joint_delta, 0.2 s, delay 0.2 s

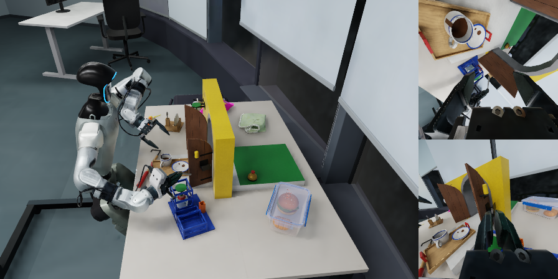R joints -9 -74 20 19 96 -23 56, 322 -269 184, 78 61 15, 63 -75 -20, 4. L joints -132 32 -91 -31 46 -40 -67, 250 -56 189, 74 -31 -60, 67 30 68, 67. Camera 367 -1108 909, 6 82 -57, 100 -8 0

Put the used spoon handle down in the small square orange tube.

R294407570567402748415496 L548546520525397581506501
